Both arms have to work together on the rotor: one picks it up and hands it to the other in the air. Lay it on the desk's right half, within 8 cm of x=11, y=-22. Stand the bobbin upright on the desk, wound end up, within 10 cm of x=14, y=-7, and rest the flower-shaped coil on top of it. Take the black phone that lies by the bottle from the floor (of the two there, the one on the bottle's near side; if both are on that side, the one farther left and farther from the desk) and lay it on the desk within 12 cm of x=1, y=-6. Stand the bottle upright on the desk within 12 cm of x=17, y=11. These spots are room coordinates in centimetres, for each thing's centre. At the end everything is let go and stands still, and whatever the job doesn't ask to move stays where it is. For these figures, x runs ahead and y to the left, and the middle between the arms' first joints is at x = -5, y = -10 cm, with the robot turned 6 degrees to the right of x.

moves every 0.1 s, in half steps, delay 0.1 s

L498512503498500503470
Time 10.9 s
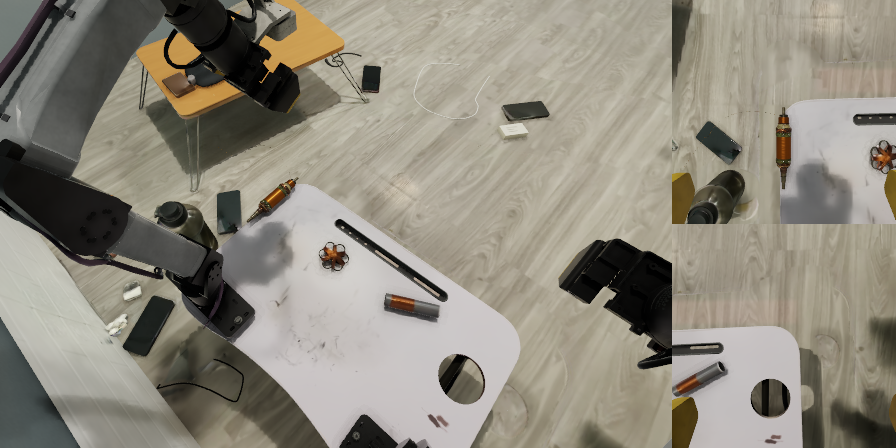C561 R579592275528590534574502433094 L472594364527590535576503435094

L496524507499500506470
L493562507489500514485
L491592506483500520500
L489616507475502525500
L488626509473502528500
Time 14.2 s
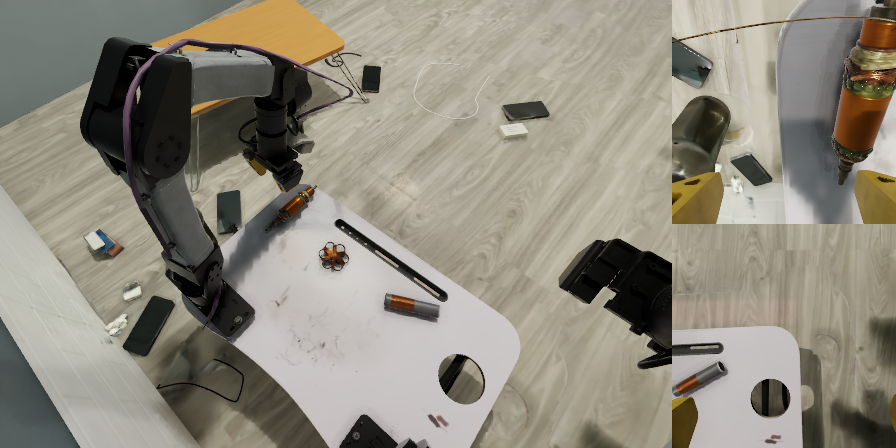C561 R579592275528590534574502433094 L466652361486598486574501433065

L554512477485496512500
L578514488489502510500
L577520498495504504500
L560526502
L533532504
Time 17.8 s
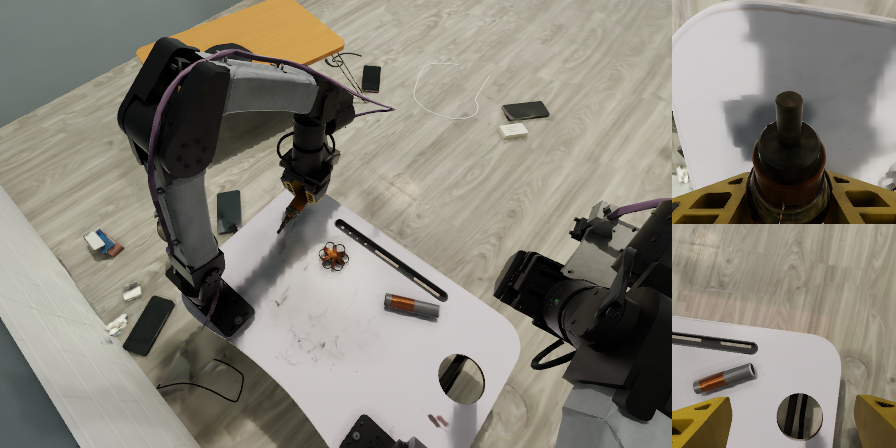C561 R561604285524584549587504450060 L485655351487597480588502452029

R409540578535470489500 L594454417487422501490
R408536579536470487500 L593456423487424501490
R405534580538470488500 L581462430487434501490
R404532582539470491500 L572466434487442501490
R405534577536470494500 L557470446489456503490
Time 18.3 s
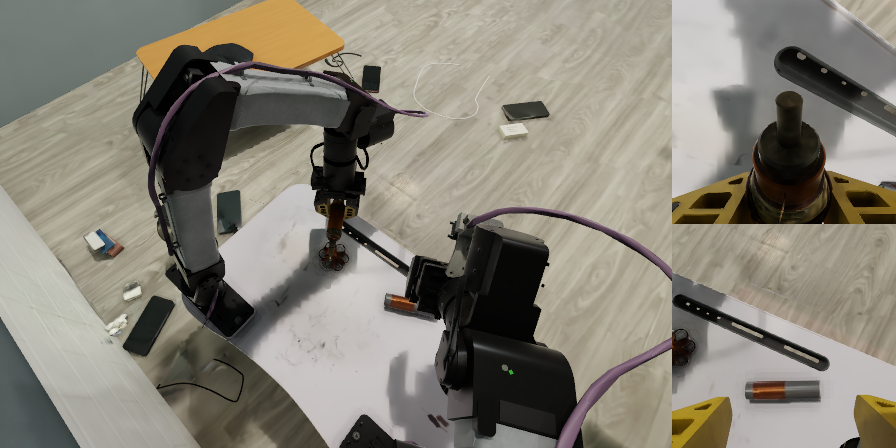C561 R536621298509575565598505480060 L503650336496596472600501492029

R403536572534470495500 L549472455490464501490
R413536561528472496500 L538474469494476499490
R421536555524476496500 L528476477495484497490
R438530544518482497500 L521480485495490497490
R450524535515486498500 L518480490496494495490
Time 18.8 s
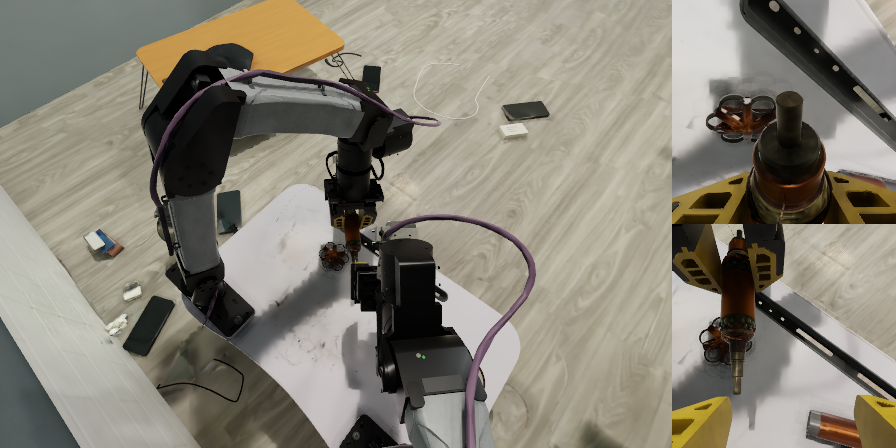C561 R517635305495570571600503504060 L508648330498595470600504507029

R467512527513492499500 L516480493496498495490
R478506520512494500500 L514480492497500493490
R489498514509498501500 L514480492497500493490
R495494511509500501500 L514480492497500493490
R496492510506500501500 L511482493
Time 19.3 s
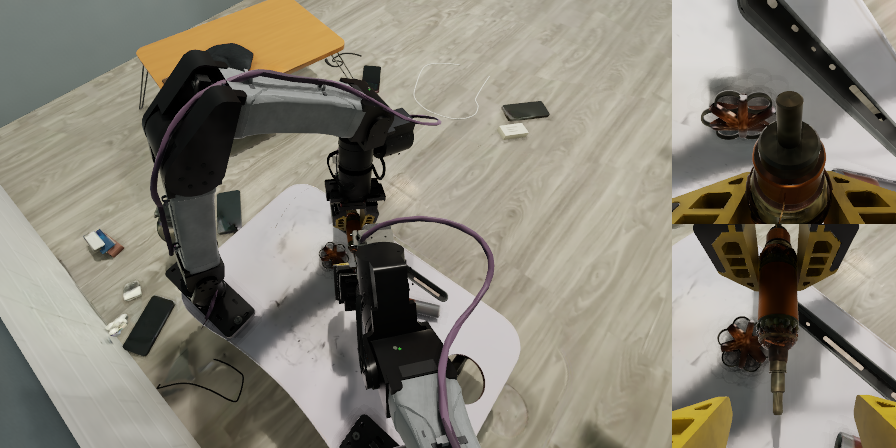C561 R513638308492568573600503509060 L509647330500595469600503509029

R497494508 L507488493
R499496506 L500492496
R499496506 L498494496
R498496503 L498496499
hold
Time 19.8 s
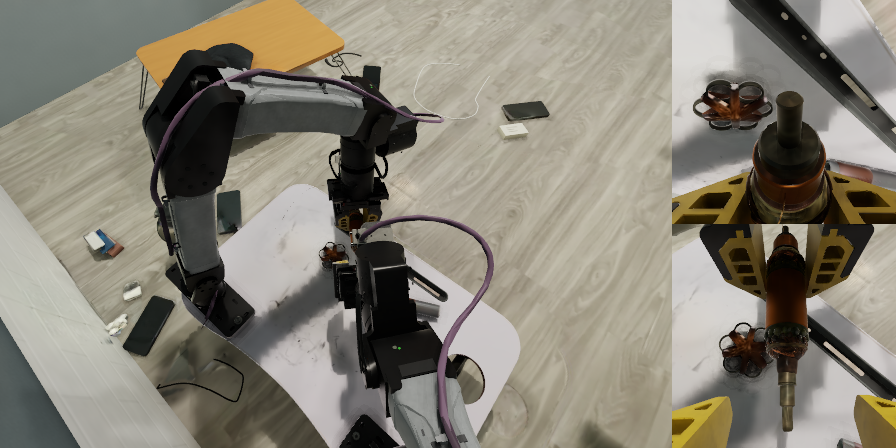C561 R512638308492567574600503509060 L510646329501595468600502508029

L502496501
L502496501
L502496501
hold
hold
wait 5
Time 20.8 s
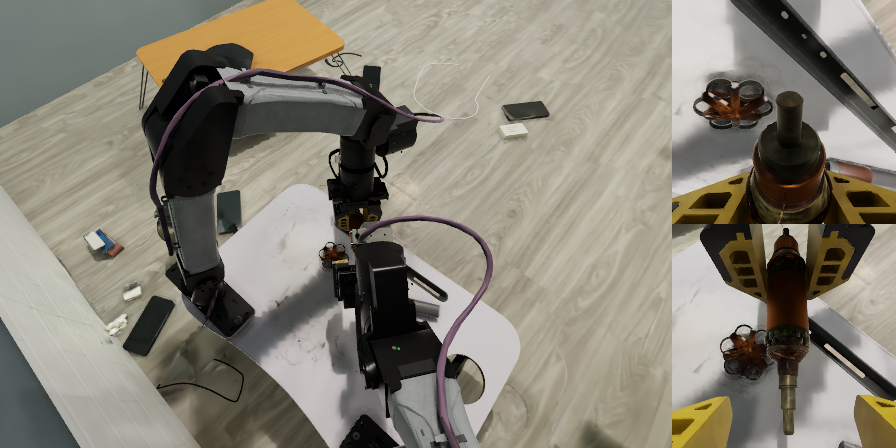C561 R512638308492567574600503509060 L510646329501595468600502508029

hold
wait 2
R498496515504500500500
R495492530509500501500
R493500545507500500500
R492506554
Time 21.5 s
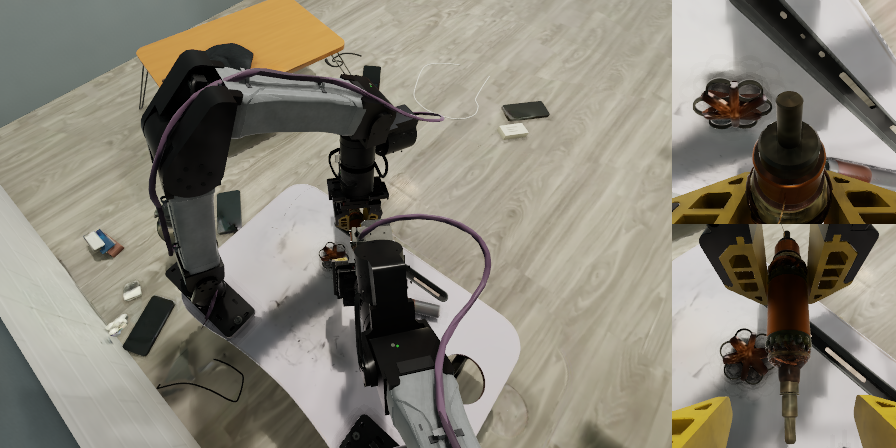C561 R512639311492566575600503509060 L510646329501595468600502508029

R492506559
R493496564509500501500
R493488564509500501500
R495490561509500501500
R495488549506498501500
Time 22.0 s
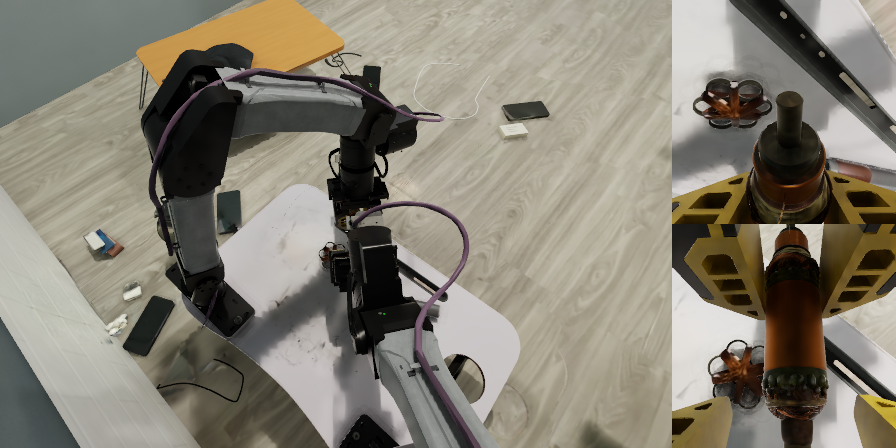C561 R510645318492568573600502509060 L510646329501595468600502508029

R496490537
R497484527
R498482522506500501500
R500482519
R500484519
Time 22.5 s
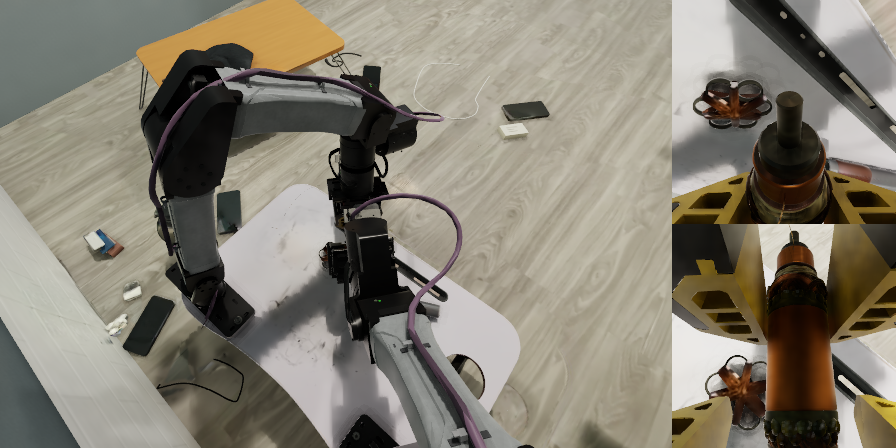C561 R510646321492568573600502509060 L510646329501595468600502508029

R500484519
R501484517
R500486514
R502492508
hold
hold
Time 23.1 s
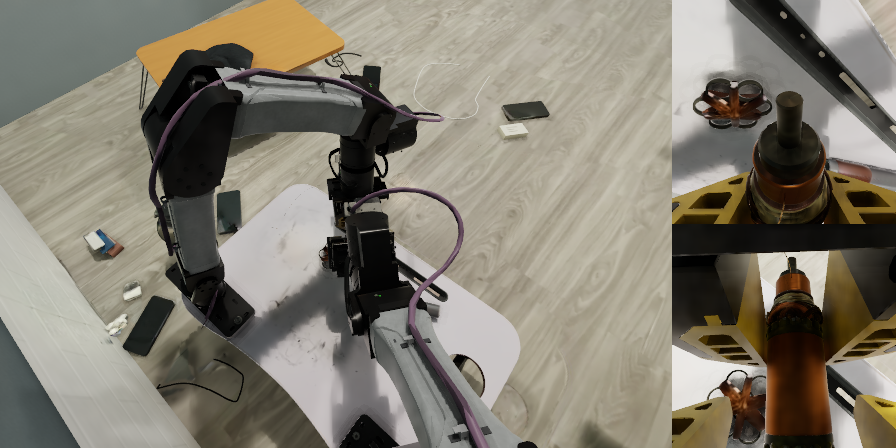C561 R510643323492566574600503508060 L510646329501595468600502508029

hold
hold
R498500499500498500460
R498500499500498500460
R500500500500498500460
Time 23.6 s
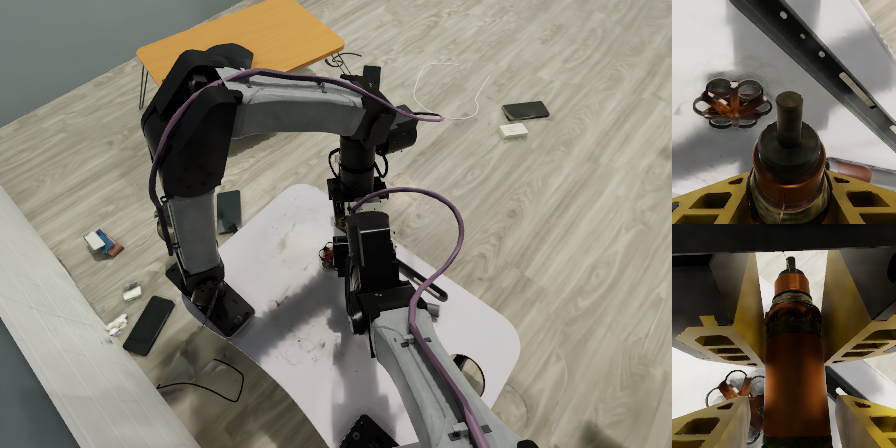C561 R510644323492566574600503508035 L510646329501595468600502508029

R498500499500498500471
R498500499500498500471
R498500499500500500471
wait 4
L502500501500502500526
L502500501500502500526
L500500500500502500523
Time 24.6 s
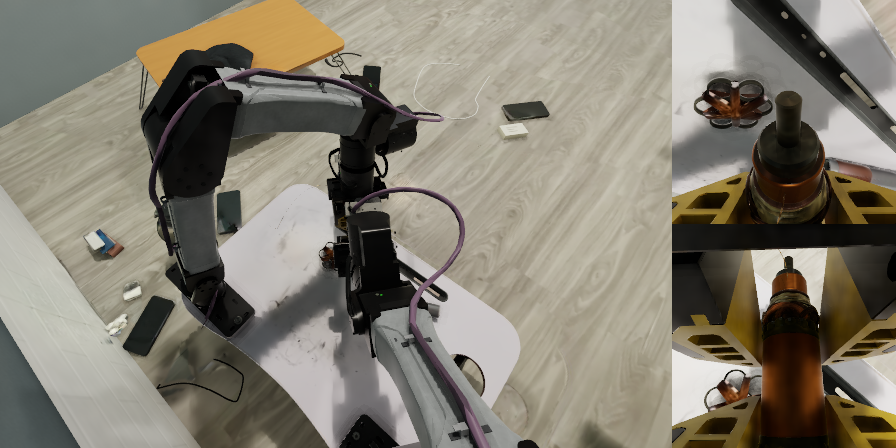C561 R511645323492568573600503509029 L511645330502595469600501509054

R500492504 L494506499
R499486509507500500490 L492508497
R499486509507500500490 L492508497
R499486509506500501490 L476498511505504510500
R499486509506500501490 L463488526511508516500
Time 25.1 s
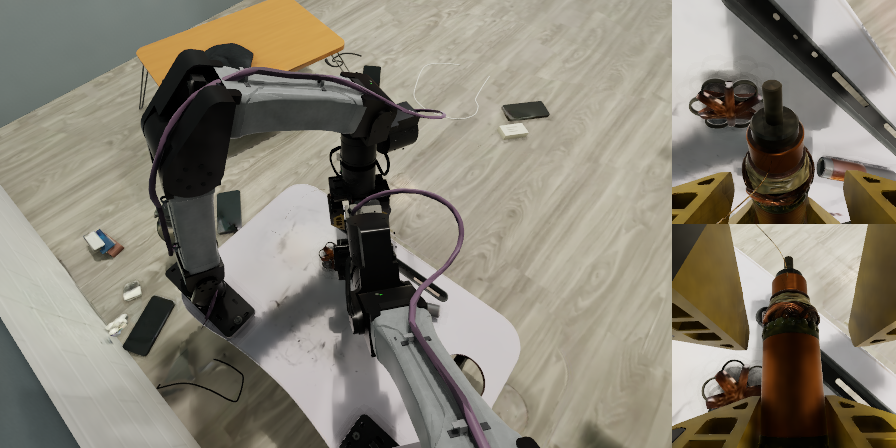C561 R511645322492569572600502509029 L511645330502595469600500508054

R500488507506502501490 L464464558519510512500
R500488507506502501490 L477442587527514503500
R513492501504512500490 L444446602524512499540
R526498495500524500490 L404464598519512500540
R543506468497544498490 L357486583510510506521
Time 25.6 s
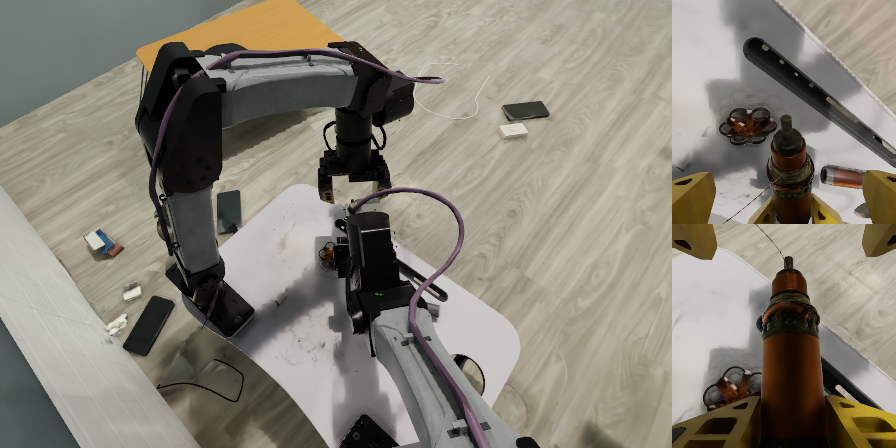C561 R511644323493567574600503507029 L507637342503598479600498503083

R559512443495562497490 L336496574506510509500
R566518402494576499490 L331504567505512510500
R573524376494586499490 L334506562506514509500
R576528359494594499490 L333508552506516509500
R579528354495598497490 L333506544507518507500
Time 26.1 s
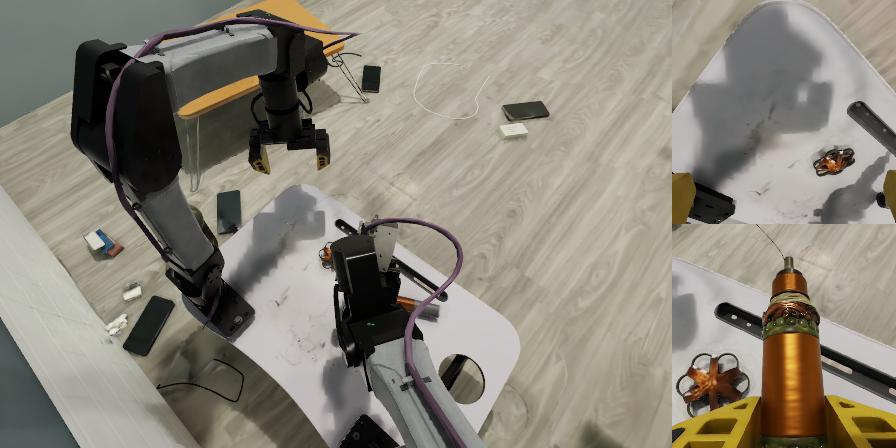C561 R517644309518567572595506471029 L473635358503599484600498506093

R581530355496598495490 L331506536510518506500
R585532353497598493490 L331504529512518507500
R585534355496598491490 L332506520515518507500
R586532358496596488490 L334506517517518506500
R580530375494584482490 L337512504519518507500
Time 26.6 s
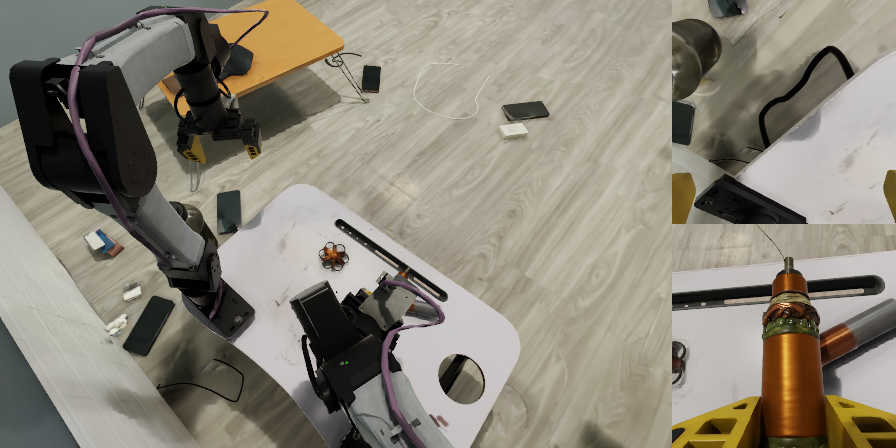C561 R521651288543571555569513429029 L439635363503600491600498506093

R571522393496572476490 L341516495521518508500
R564514420496552472490 L348522476520520510500
R559512435494536468490 L352526465520520510500
R561504448493522465490 L361532444520520510500
R558500452487512464490 L365536430518518509500
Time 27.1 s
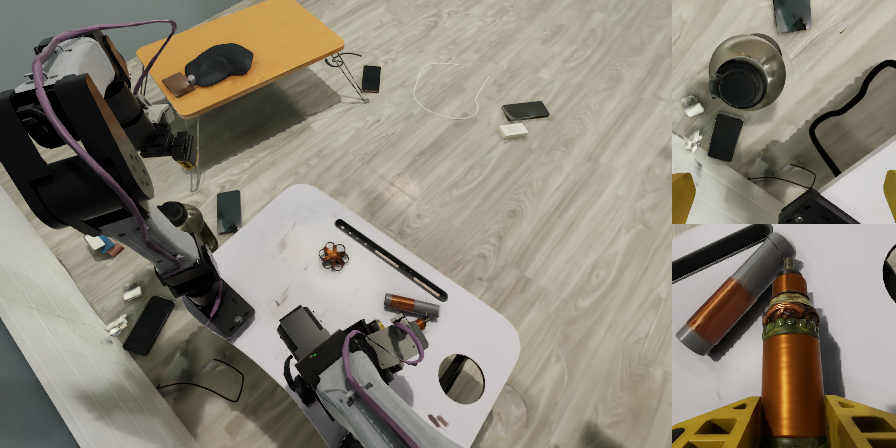C561 R524659278556573539543515411029 L408639355500600502600500506093

R559492454486504463490 L379540418516514508500
R556486459486500463490 L391542413515510507500
R554482463484498464490 L409540420514508504500
R553480465484498464490 L420536429514506504500
R553480465484498464490 L437530446512506503500
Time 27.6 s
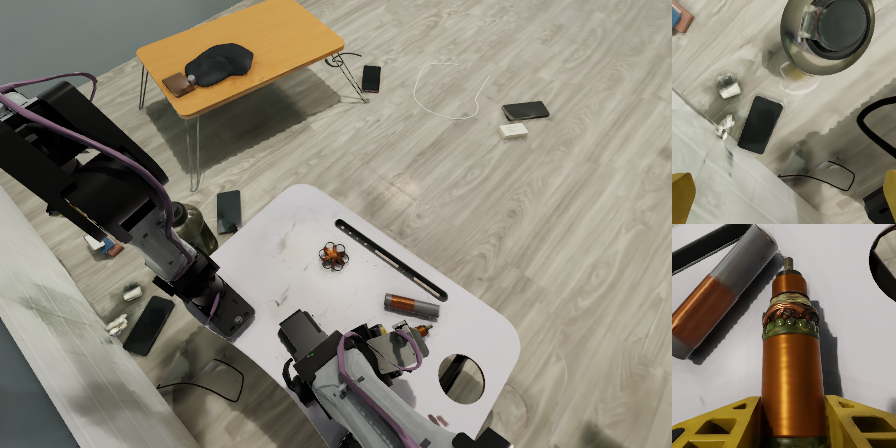C561 R525661277557573538540515410029 L389645336498600507599501510093

R554480463483498463490 L449532457509504501500
R553480465484498464490 L466528474507504497500
R546480468485498467490 L477524483505502496500
R539482472486498473490 L487520494
R528484477488498478490 L492516502
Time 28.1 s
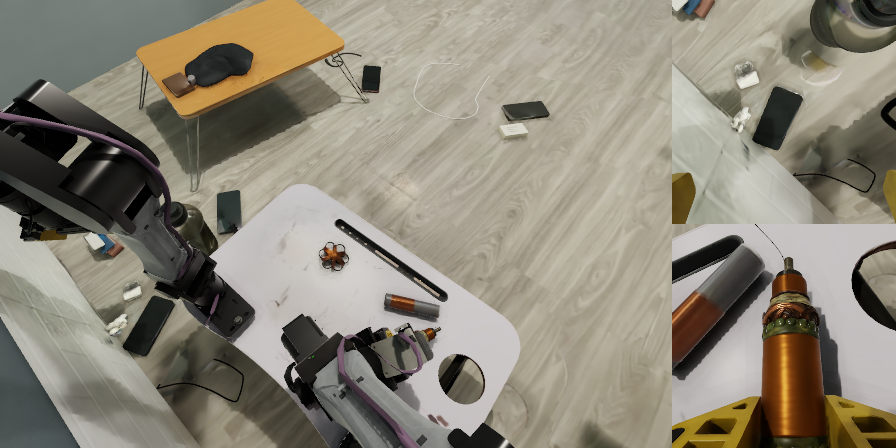C561 R528660275563569537541511410029 L381648328497599511599502511093

R522488480488500485490 L495514504
R516492482489500488490 L495514504
R511496486490500494490 L496514502
R505498492495500497490 L496514502
R500500496 L497512501
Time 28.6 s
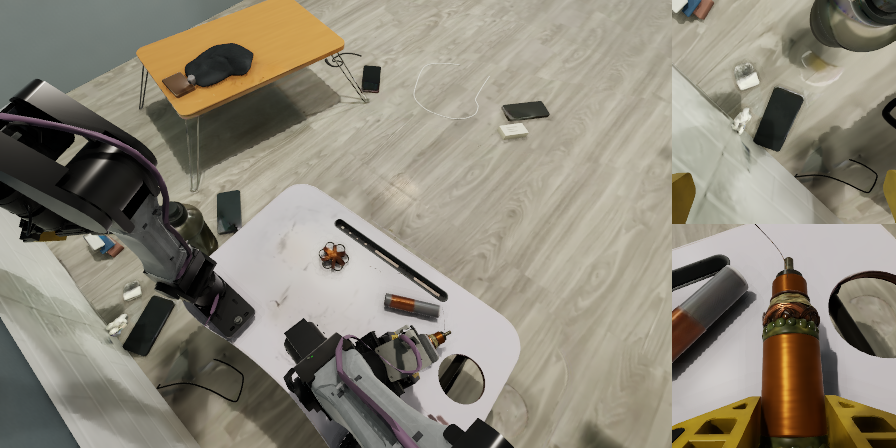C561 R531658273568565534542503410029 L381649328497599511599501510093

L499506502
hold
hold
hold
hold
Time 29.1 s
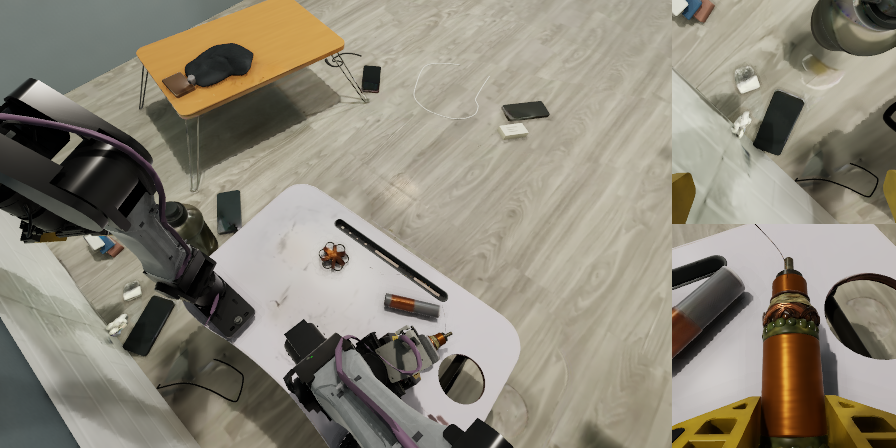C561 R531658273568565534543502410029 L380650328498599513599501510093

R495510504502500504490
R492518509504500505490
R492526509504500505490
R493530507504500505490
R495530504
R496530502502500504490
R496526502501500503490
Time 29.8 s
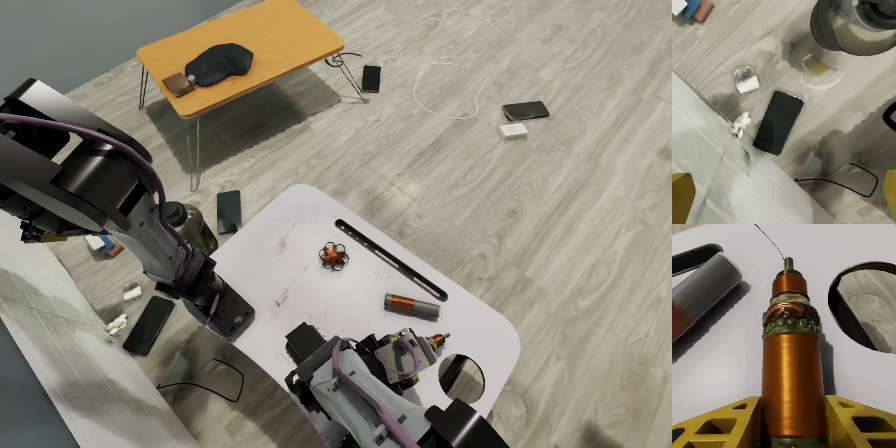C561 R531662272568565534543502410029 L380650328498599513599501510093

R499522502499500502490
R496516502
R496512502
R496508502
R499508502
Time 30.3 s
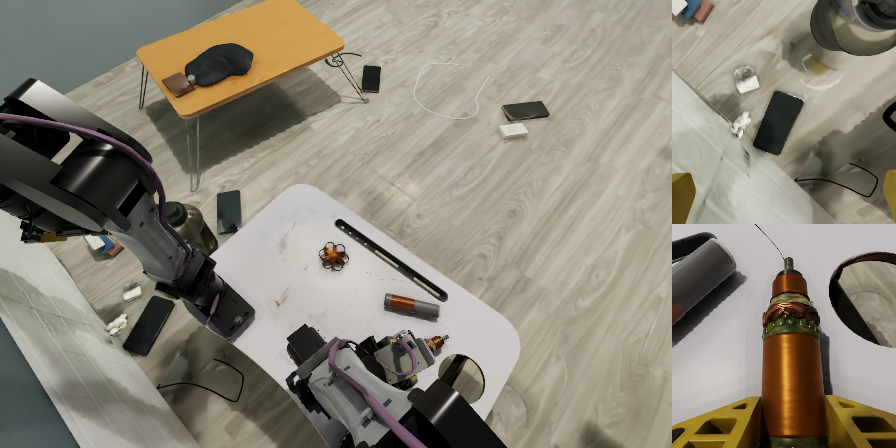C561 R531664272568565533543502410029 L380650328498599513599501510093

R499506502
R499506502
R497506501
R497504501
hold
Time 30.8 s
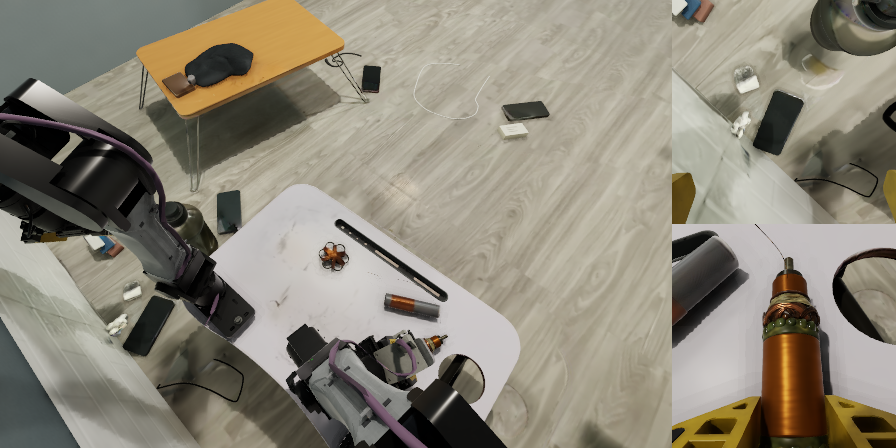C561 R531665273568565534543503410029 L380650328498599513599501510093

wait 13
R500500500
R500498500
R500498500499502502526
R500498500499502502526
R500498500501502503523
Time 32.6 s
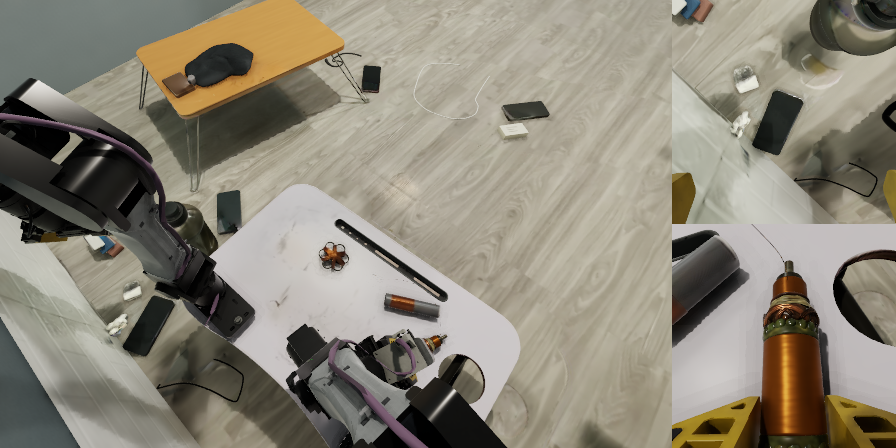C561 R531665273568565534543502410042 L380650328498599513599501510093

hold
hold
hold
R499496502
R497496501
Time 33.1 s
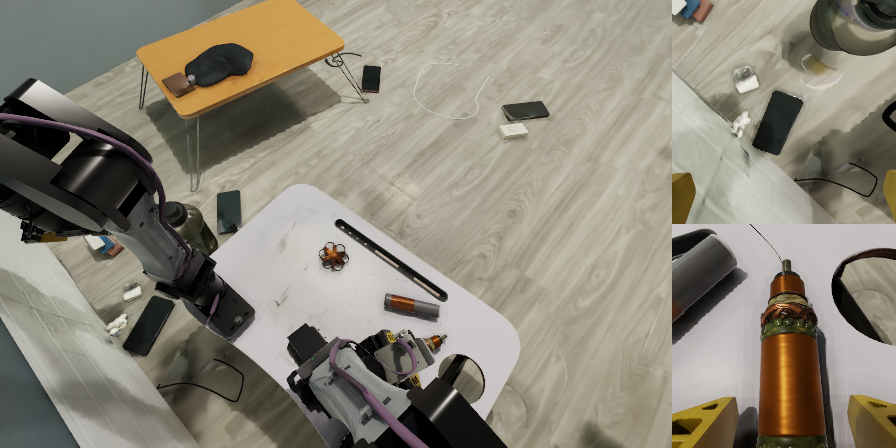C561 R531665273568565534543502410054 L380650328498599513599501510093

hold
hold
hold
hold
hold
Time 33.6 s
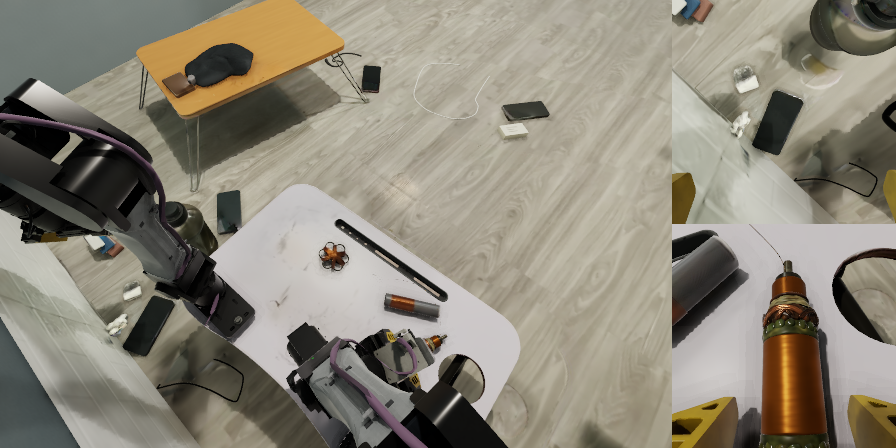C561 R531664273568566533542502409054 L380650328498599513599501510093

hold
hold
R510482487488496493500 L489510488493516507500
R520464475476494485500 L479520477485530517500
R504446493472480492511 L482548458474546519500
R484438514470466503511 L483570444467554519500
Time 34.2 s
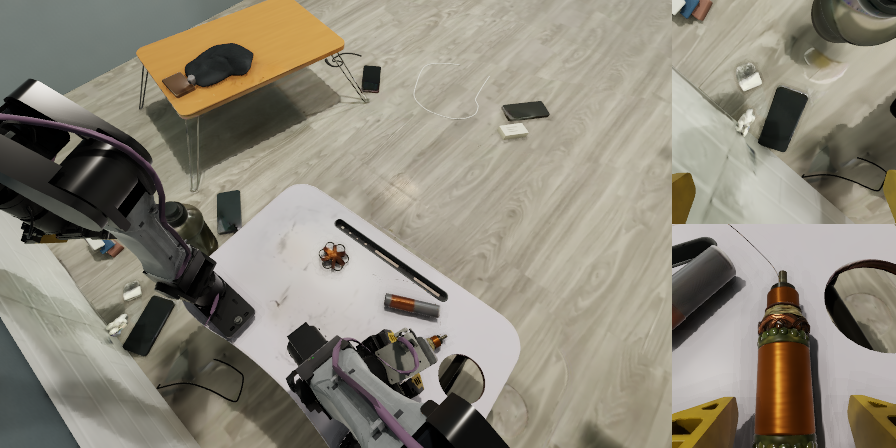C561 R532660272568566532545497411058 L380653326496600508600504500093

R486444529469456516506 L489588439466556521500
R498458529464452524500 L487596442468554525500
R513474525458446526500 L475604454477540526500
R510484530454438528500 L458608465485528524500
R506484539457432532500 L441616473492516521500
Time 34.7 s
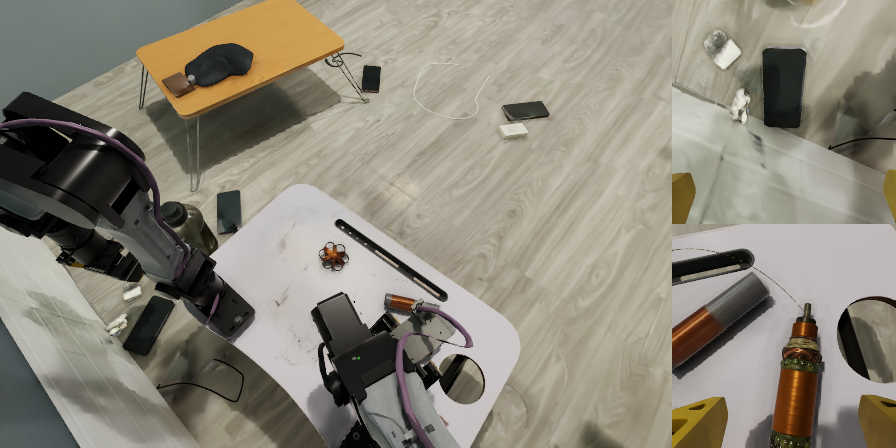C561 R534650276552579532559494420064 L384672315493600493596504473093

R505478548462432535500 L436620479496510518500
R508474552465432537500 L441618482498506515500
R511470554467434538500 L448616482498504511500
R514472553468440536500 L454602483498502511500
R517472553471444536500 L457592485499502509500
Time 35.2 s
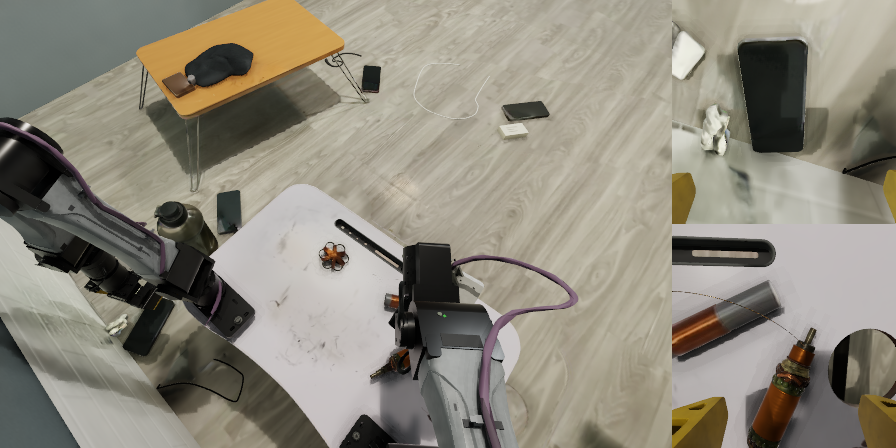C561 R542644283523596517580491441064 L383701309498599488595498469093

R516474550477450533500 L454570490501502510500
R516478546482458529500 L458556492501502510500
R512484541488466523500 L468538494500502507500
R512488538491472518500 L480526495
R509494531494480513500 L486514496
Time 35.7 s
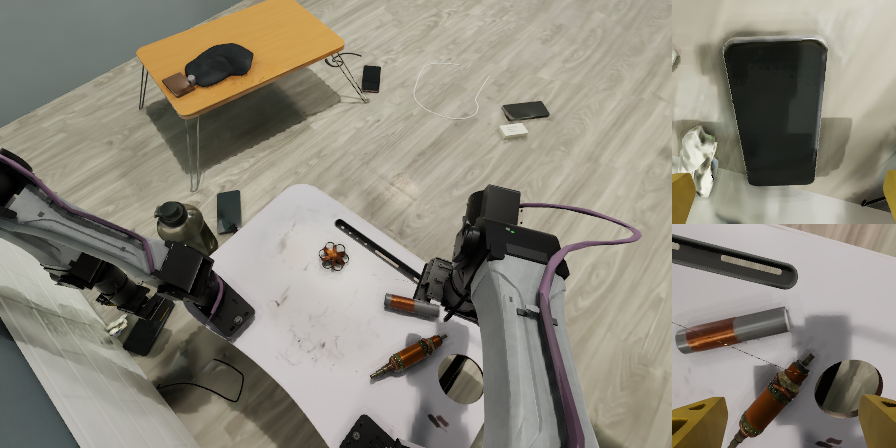C561 R548638291506600507591497459064 L380712308497599488595499469093

R506498528498486511500 L489506495
R502502520500490507500 L490504496
R499504516502492504500 L492502497
R500504514504494505500 L493502496
R501504517505496503500 L495502497
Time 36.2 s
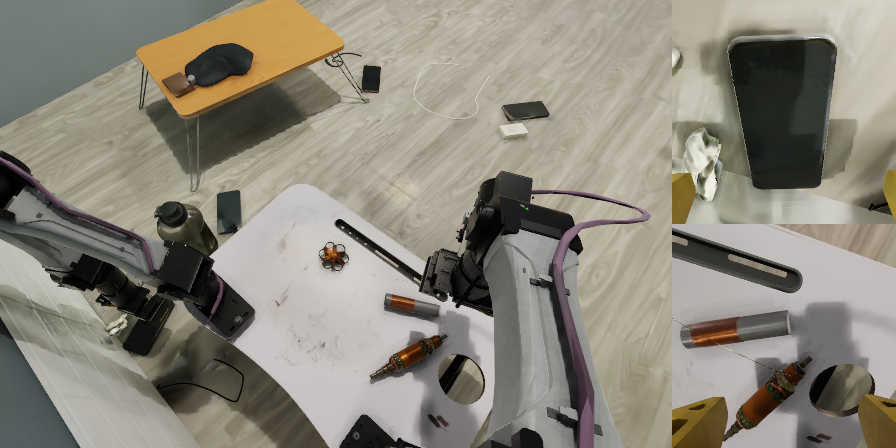C561 R548637293503600504593499463064 L379713308496599488595500468093

R501504517505496503500 L495502497
R503504518505496503500 L497502498
R503504518506496501500
R503502514
R503500511
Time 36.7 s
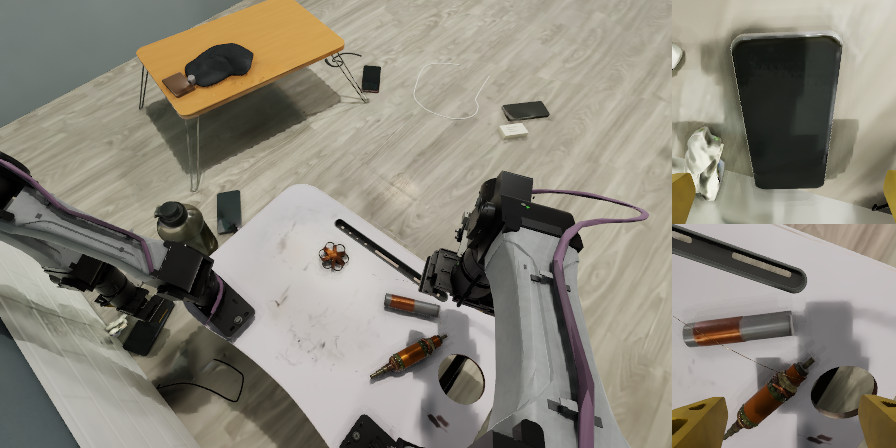C561 R548638293501600504593501464064 L378713307495599488595501468093

R501500506
hold
hold
hold
hold
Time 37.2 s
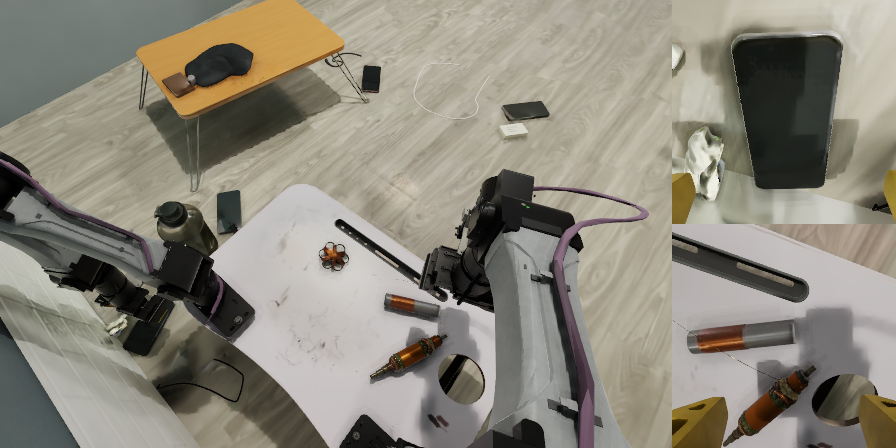C561 R548638295501600507594501465064 L378713307495599488595501468093

hold
L488516500500500504500
L477532500501500510500
L483554497500500507500
L493566496501500503500
L498562496
L498554499500502500500
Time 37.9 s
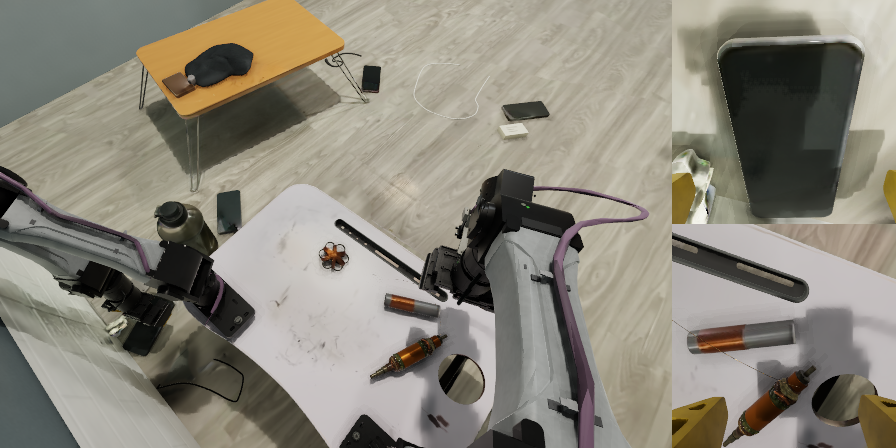C561 R548638295501600507594501465064 L378724307496599488595500469093

L496536500
L494526501
L497512501
L500504500
hold
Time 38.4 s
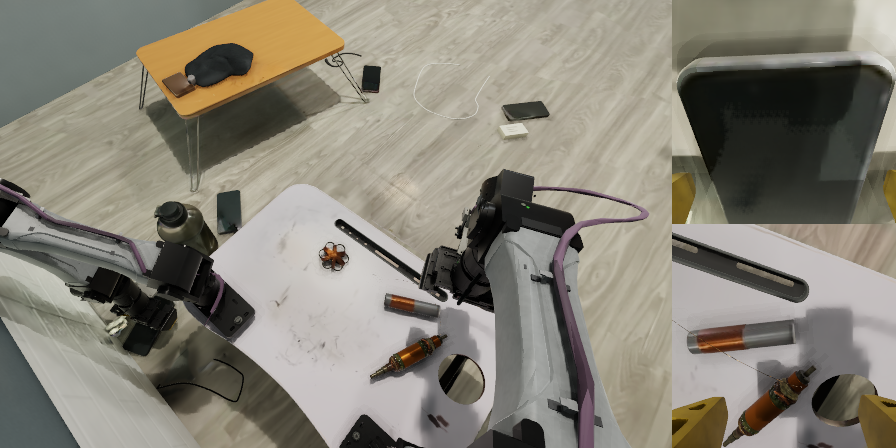C561 R548638295501600507594501465064 L378729306495599488595500468093

hold
hold
hold
L503500499501500498460
L502500501501500498460
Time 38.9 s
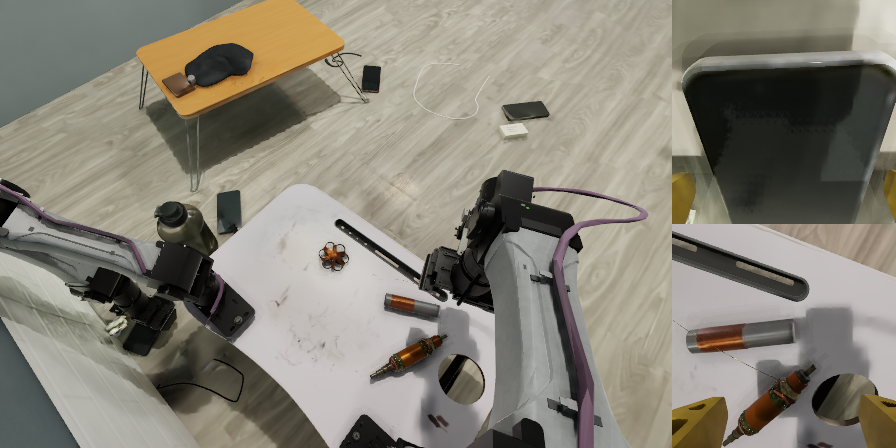C561 R548638294501600506594501465064 L378729306495599488595501468084

L502500501500500500460
L503500499498500499460
L502500501500500500460
L499500502500500500460
L522484502499496490490
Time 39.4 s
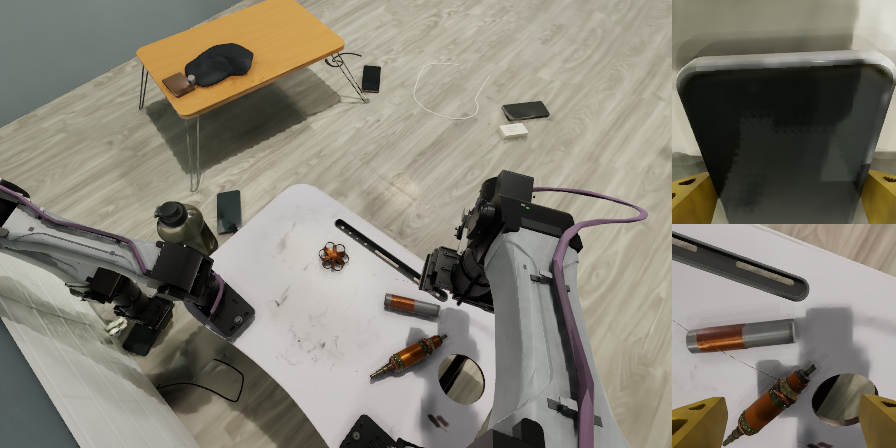C561 R548638294501600506594501465064 L378729306495599488595501468070

L541468502496494483490
L555424506495496478490
L560384509495496478490
L547346515496498483490
L537332516496496488490
L538328514494496487490
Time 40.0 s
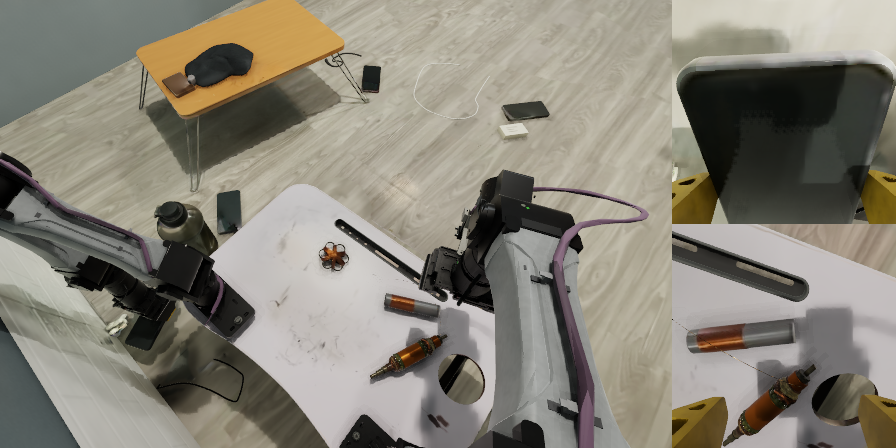C561 R548638294501600506594501465064 L386708308504599486594492468070

L545326511493496484490
L553328509493494484490
L555328506493494481490
L536326513495492490490
L522326518497492498490
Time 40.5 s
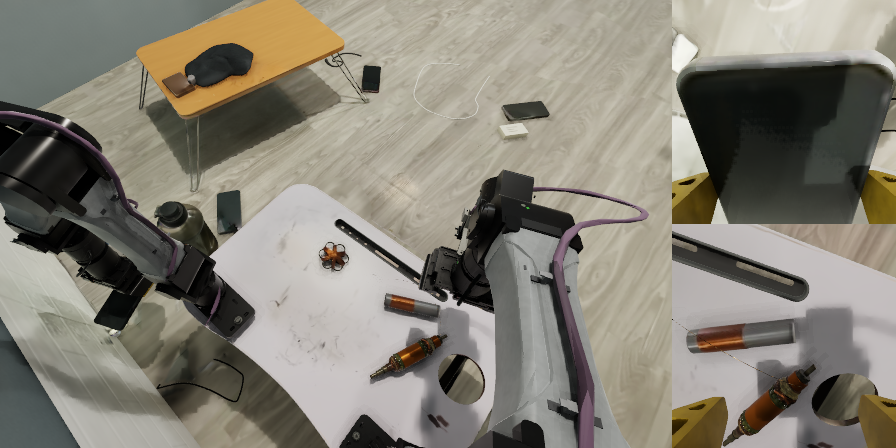C561 R548638294501600506594501465064 L387675313502599486595493469070

L517346541501496506490
L517364560504500509490
L544412591501516506490
L566446614501528503490
L588472623500534500490
